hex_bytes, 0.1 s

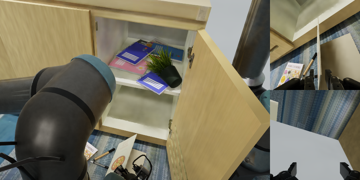R 764 136 783, -3 88 47, -100 1 -9, 88. L -2 852 456, -26 59 77, 76 61 -22, 26. Camera 1006, 4 63 78, 100 -6 0

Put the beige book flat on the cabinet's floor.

800800800800800800000805802867800800800B40
